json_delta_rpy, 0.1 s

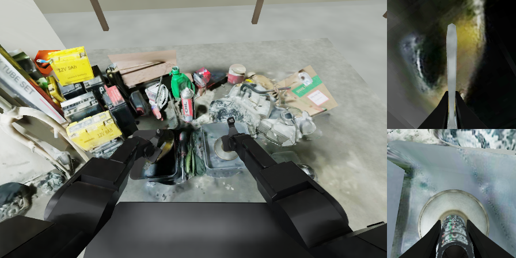R 600 -136 57, 49 10 -86, 20 -98 0, 34. L 543 211 21, 18 -11 -98, -49 -87 1, 9. Base. Camera 218 24 780, 53 1 -85, 1 -100 0

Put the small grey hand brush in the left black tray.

{"right": {"position": {"x": 0.7, "y": -0.7, "z": 1.0}, "rotation": {"roll": 0.2, "pitch": -0.1, "yaw": -0.4}, "grip": 0.00}, "left": {"grip": 0.00}}
